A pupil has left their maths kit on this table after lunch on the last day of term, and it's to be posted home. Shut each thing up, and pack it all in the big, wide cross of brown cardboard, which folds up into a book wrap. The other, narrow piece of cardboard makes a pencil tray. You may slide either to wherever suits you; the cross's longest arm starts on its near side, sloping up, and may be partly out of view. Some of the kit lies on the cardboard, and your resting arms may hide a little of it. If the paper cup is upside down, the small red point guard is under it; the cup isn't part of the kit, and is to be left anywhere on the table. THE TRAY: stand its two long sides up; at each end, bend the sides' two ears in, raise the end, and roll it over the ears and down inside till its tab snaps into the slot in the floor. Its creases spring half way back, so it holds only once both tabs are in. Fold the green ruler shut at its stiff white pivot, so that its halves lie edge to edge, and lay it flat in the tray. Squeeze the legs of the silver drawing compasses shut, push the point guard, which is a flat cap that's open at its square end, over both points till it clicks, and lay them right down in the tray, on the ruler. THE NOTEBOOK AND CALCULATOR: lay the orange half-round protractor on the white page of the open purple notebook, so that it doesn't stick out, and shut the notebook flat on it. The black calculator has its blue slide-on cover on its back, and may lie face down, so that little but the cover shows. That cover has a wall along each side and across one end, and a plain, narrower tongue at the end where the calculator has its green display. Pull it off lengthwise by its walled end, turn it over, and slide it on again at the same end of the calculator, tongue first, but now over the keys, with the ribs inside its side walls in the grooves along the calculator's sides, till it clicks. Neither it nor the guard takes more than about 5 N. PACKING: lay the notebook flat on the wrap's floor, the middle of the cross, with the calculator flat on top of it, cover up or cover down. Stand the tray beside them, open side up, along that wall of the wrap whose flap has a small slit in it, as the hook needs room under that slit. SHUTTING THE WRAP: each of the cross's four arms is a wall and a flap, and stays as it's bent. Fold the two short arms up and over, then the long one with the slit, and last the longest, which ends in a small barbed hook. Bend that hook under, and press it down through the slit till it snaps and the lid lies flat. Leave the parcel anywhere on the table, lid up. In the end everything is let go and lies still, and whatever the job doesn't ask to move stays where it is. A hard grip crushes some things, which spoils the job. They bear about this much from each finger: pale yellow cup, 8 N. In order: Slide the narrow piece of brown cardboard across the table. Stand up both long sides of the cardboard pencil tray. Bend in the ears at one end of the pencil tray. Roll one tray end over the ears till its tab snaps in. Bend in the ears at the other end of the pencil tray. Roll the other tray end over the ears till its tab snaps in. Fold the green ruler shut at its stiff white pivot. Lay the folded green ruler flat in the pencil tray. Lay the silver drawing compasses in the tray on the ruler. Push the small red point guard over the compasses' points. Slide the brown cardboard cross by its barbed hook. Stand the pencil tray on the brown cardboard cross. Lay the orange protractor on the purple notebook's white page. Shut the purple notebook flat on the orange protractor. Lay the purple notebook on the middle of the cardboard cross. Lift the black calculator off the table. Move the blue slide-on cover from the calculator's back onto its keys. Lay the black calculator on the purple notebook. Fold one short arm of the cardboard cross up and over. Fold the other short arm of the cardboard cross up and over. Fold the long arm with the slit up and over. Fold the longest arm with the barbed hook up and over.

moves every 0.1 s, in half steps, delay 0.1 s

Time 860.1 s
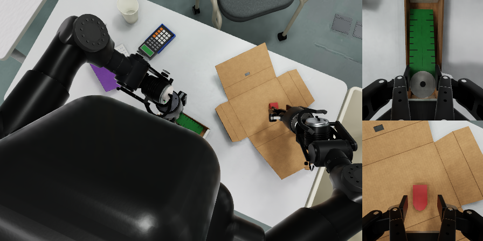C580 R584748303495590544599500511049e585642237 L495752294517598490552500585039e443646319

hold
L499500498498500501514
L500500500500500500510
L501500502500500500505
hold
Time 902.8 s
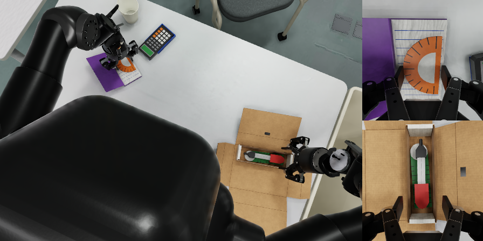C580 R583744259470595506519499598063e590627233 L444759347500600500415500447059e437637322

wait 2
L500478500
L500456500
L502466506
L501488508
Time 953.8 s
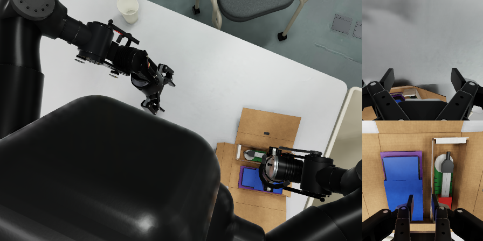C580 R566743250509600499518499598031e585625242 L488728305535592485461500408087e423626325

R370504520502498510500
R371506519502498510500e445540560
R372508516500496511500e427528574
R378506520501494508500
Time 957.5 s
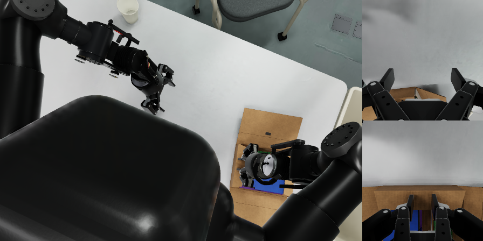C580 R549747253483599503517500599031e575624255 L488728305535592485461500408087e423626325

R527462549507456491500
R550476590515410489500
R568484612515396485500
R568488612513396484500
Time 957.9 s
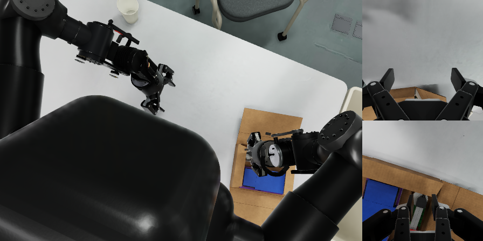C580 R558741268490599503466493594031e569617260 L488728305535592485461500408087e423626325

R570488616513396484500e470502521
R567488615510398483500e480514515
R563490610508400482500
R559496605504398483500
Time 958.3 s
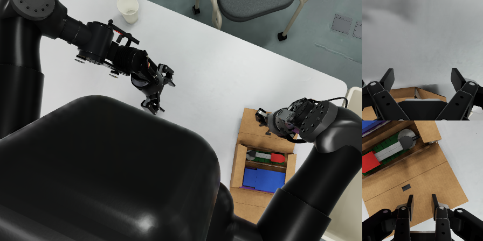C580 R572738291498600506409496542031e563619264 L488728305535592485461500408087e423626325

R540508592504442490500
R524518579505486496500
R510514539e508544492
R501508508e510514494
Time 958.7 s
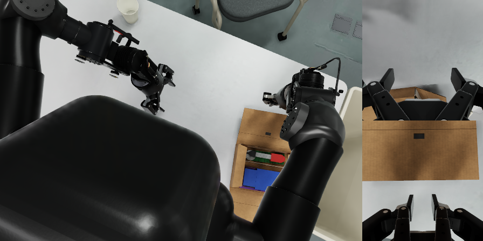C580 R578740307501600508401500516031e560628266 L488728305535592485461500408087e423626325

R501502497
hold
R504502498
R504502498
hold
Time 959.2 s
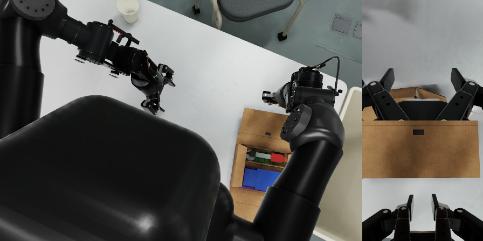C580 R578740307501600508401499517031e560630265 L488728305535592485461500408087e423626325

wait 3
R505538496
R510576494
R498558475494500502500
R491518467492500501500
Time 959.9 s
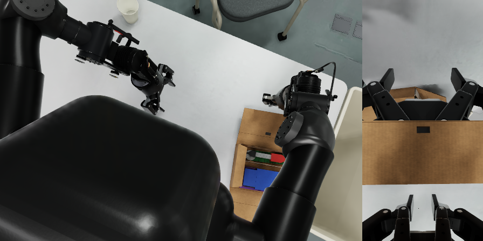C580 R579750305501600507402499518031e560637264 L488728305535592485461500408087e423626325

R491472469486500502500
R494446466480500504500
R496440458480500504500e517438504
R495444452481500501500e519438499
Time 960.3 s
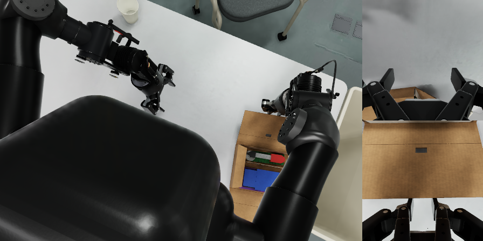C580 R578743298499600496402499518031e561632265 L488728305535592485461500408087e423626325

R490450446486500502500
R489456442490500502500
R489462433
R490466424
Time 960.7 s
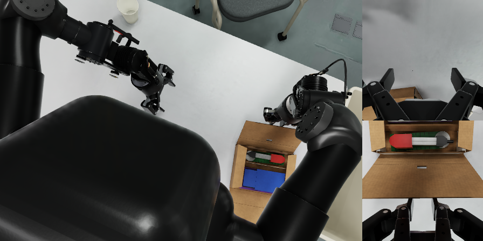C580 R576734286498599487402500517031e564619263 L488728305535592485461500408087e423626325

R489476422504500500500
R489486427511500500500
R489496427516502498500
R487504427520502496500
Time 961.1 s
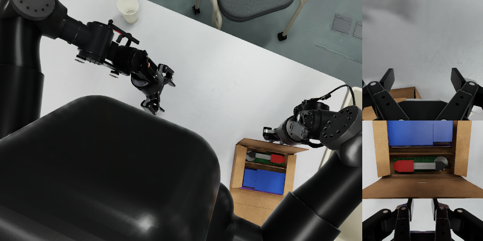C580 R574730272498600493401500517031e569608258 L488728305535592485461500408087e423626325

R488520429518502497500e543506463
R487532432517502499500e543528467
R486546441513502501500
R490554446506502500500
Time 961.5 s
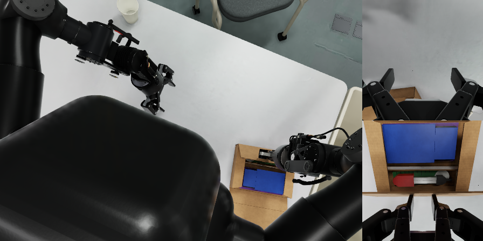C580 R572735260501600509401500517031e576610252 L488728305535592485461500408087e423626325

R494554459
R493552473
R494538490
R496526495
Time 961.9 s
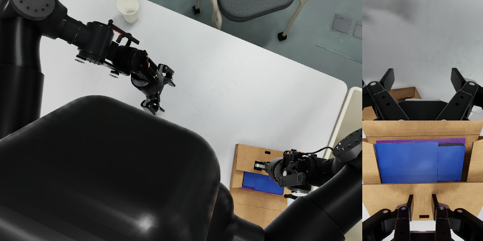C580 R571746253502599510402500518031e578619252 L488728305535592485461500408087e423626325

R495482493496498502500
R495446489492498501500
R493448453499500507493
R486468415505502513493
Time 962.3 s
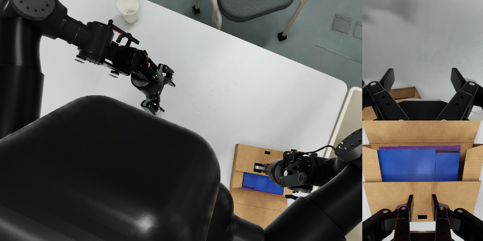C580 R570741250500600508401499517029e579617251 L488728305535592485461500408087e423626325

R482480380505504517490e551502429
R480484374505502517493e552510418
R480486370504506516490
R479486370504506516493
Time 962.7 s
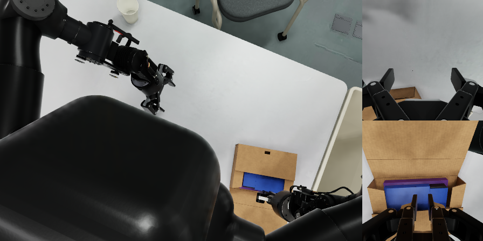C580 R566736225487598514402485516016e588617235 L488728305535592485461500408087e423626325

R479484370502504516491e535514397
R482484369502504516494e530508384
R488490373504506514490
R484494372504504516493
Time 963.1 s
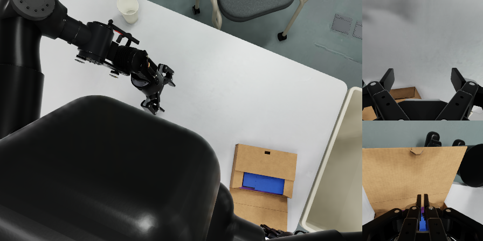C580 R562733203476596517405474516003e594620218 L488728305535592485461500408087e423626325

R481512376508504508500e494524360
R487528375512508497500
R496518406507508495500e474510379
R502506428500504496500e480500426
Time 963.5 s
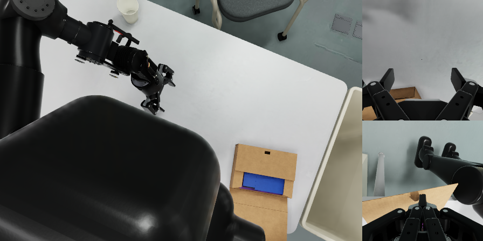C580 R557736186471592526407467515000e593625198 L488728305535592485461500408087e423626325

R506498452497504497500e491496467
R499498483
hold
hold
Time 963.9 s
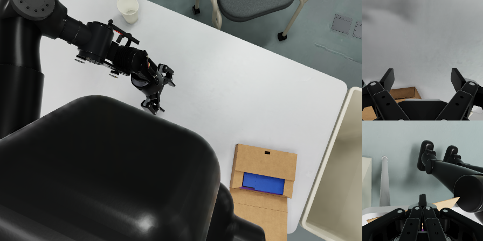C580 R558736178473593525407468517000e591626189 L488728305535592485461500408087e423626325

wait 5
R501524502
R502548504
R495558509
R492560508e488544486
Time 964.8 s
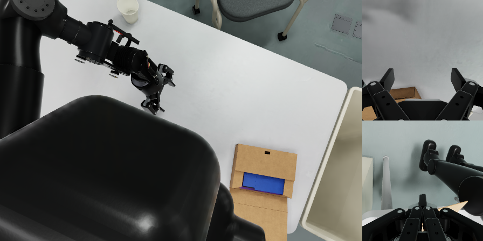C580 R559744179474593526407469517000e590631189 L488728305535592485461500408087e423626325

R496534521e491512484
R499506529
R507464538
R509432544
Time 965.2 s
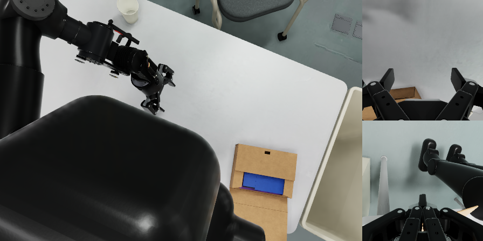C580 R558747184472593526407468517000e590632188 L488728305535592485461500408087e423626325

R516420550
R519422555
R519430568
R520436574
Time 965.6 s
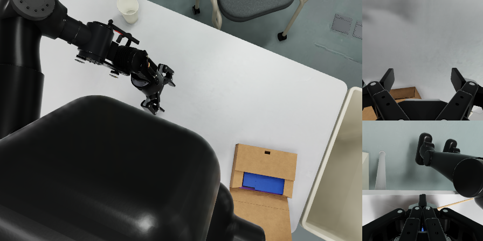C580 R560731195472593524407467517000e590613188 L488728305535592485461500408087e423626325

R520448574
R518458570
R512470556
R512476560
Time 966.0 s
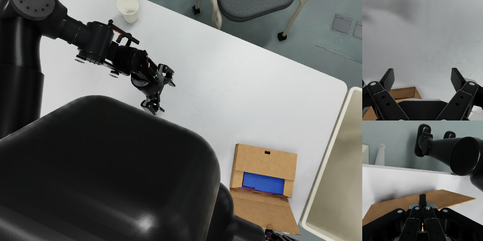C580 R563722208473593525407468517000e587602187 L488728305535592485461500408087e423626325

R512480566
R512480571
R511486569499496498500
R513490573496496500500
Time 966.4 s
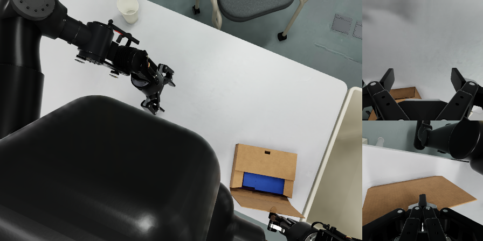C580 R565719219473593524407468517000e586601186 L488728305535592485461500408087e423626325

R511494567
R511500567494496500500
R509506570487494501500
R508504570494494502500
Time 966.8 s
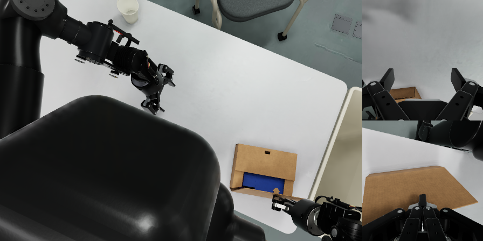C580 R567718231472594517407469518000e588606188 L488728305535592485461500408087e423626325

R507516564494494502500
R509528563490494502500
R504524557494496502500
R503530553494496502500e512560540
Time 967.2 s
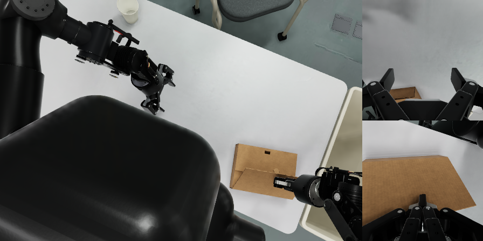C580 R570723245470595510407468517000e593618197 L488728305535592485461500408087e423626325

R504542552492496501500e510568550
R501540543492496501500
R499536533492496501500
R501536528494496500500
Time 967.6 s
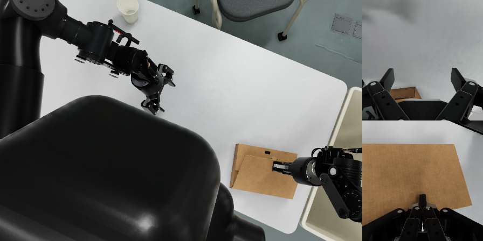C580 R571729253469595504407469517000e594627204 L488728305535592485461500408087e423626325

R499532524494496502500
R500526520494498502500
R499518513e499504533
R497516508e500498530
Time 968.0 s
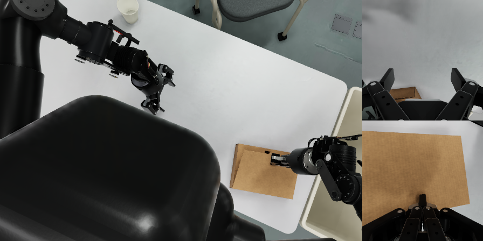C580 R571735257468595500407469518000e594633211 L488728305535592485461500408087e423626325

R501514508500496500500
R500514506
R500514506497498499500
R500514504
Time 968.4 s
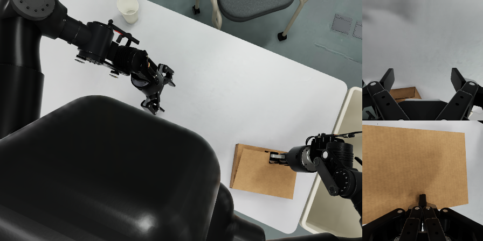C580 R572738258468595499407468517000e593633216 L488728305535592485461500408087e423626325

R500516504
R499512503e498496522
R497506499e500492520
hold
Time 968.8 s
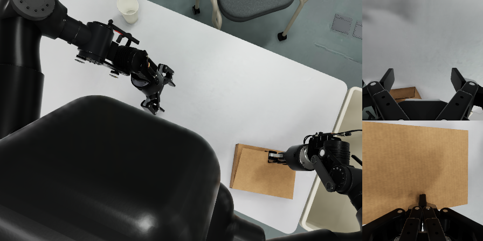C580 R571740259468595499407469517000e593634218 L488728305535592485461500408087e423626325

hold
hold
hold
R500506500
R501512502
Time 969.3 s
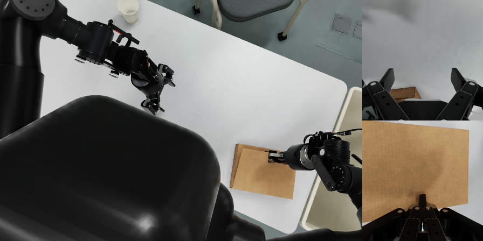C580 R571740259468595499406469516000e593634219 L488728305535592485461500408087e423626325

R501512502
R500512500
R500514500
R499512498e498500516
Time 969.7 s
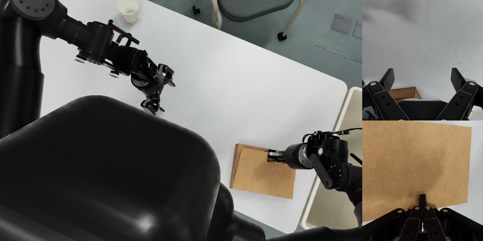C580 R572742260468595499406469516000e592635220 L488728305535592485461500408087e423626325

R499512498e497500519
R503512503
R502510504
R500508500
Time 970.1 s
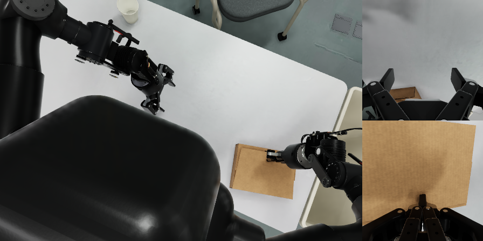C580 R572745260468595499406469517000e592636223 L488728305535592485461500408087e423626325

R501506497
R501508497
R501508497
R500508496
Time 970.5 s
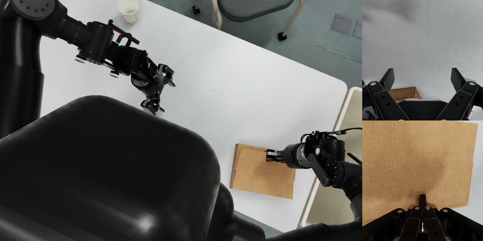C580 R572746260468595499406469516000e591636223 L488728305535592485461500408087e423626325

R500506496
R500506496e496498512
R500508496e497498514
R500500500500500500500
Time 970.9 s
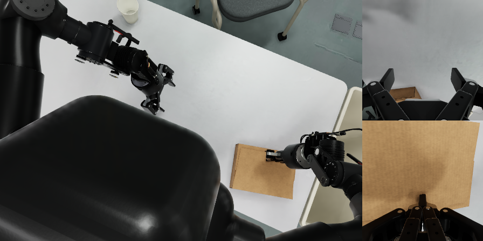C580 R572747260468595499407468517000e591636224 L488728305535592485461500408087e423626325

hold
R502500499
hold
R504470500
R510440502
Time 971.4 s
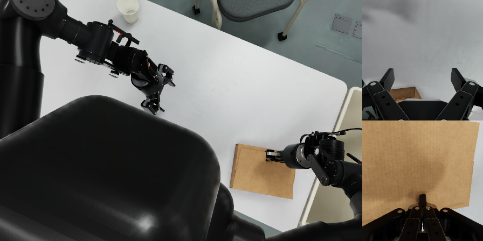C580 R571745260467594499407468517000e592634224 L488728305535592485461500408087e423626325

R532428515502500499529
R548430526502500499529
R559432532501502497540
R561434533501502497535
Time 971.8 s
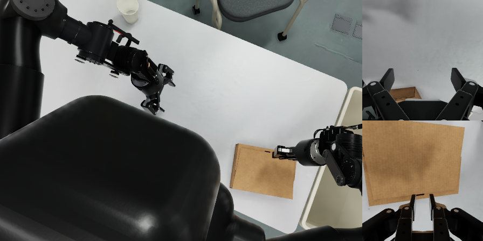C580 R578731263467594498407468516034e593626223 L488728305535592485461500408087e423626325

R561434533501502497540
R562434530501502497538e495460524
R539460521501500497524e495472519
R516486513501498497510
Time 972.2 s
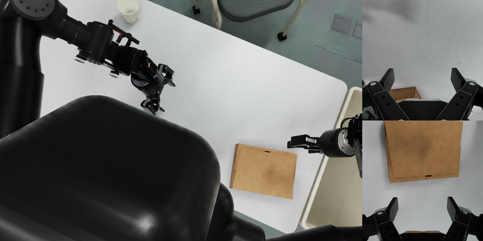C580 R589719269468595499407469517085e593621225 L488728305535592485461500408087e423626325

hold
hold
hold
hold
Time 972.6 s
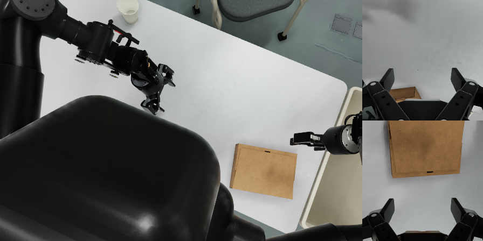C580 R589719269468595499407468516086e592620226 L488728305535592485461500408087e423626325

hold
hold
hold
hold
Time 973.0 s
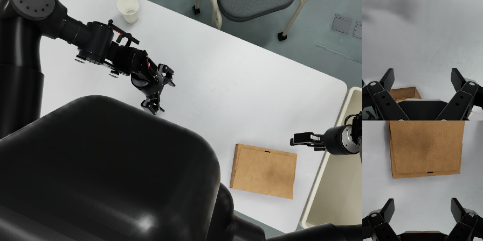C580 R589719269468595499407468516086e592620226 L488728305535592485461500408087e423626325

hold
hold
hold
hold
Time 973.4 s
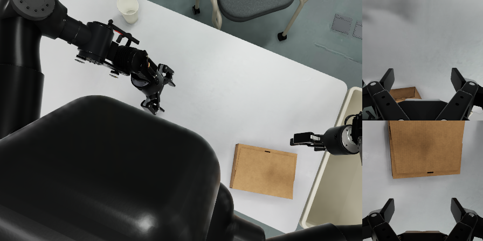C580 R589719269468595499407468516086e592620226 L488728305535592485461500408087e423626325

hold
hold
hold
hold
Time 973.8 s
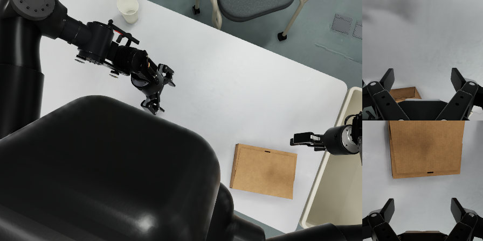C580 R589719269468595499407468516086e592620226 L488728305535592485461500408087e423626325

done
